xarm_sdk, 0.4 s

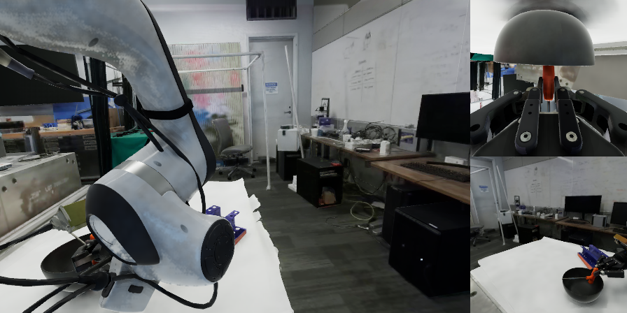R 504 110 102, 48 83 -28, -87 50 -2, 17. Camera 102 -216 362, 97 7 -22, 6 -100 -5
arm.set_servo_cartesian([504.1, 109.9, 101.7, -176.2, 73.7, -116.3])
arm.set_gripper_position(166)

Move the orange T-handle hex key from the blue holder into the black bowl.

arm.set_servo_cartesian([509.6, 107.5, 87.5, -179.5, 74.2, -119.4])
arm.set_gripper_position(3)
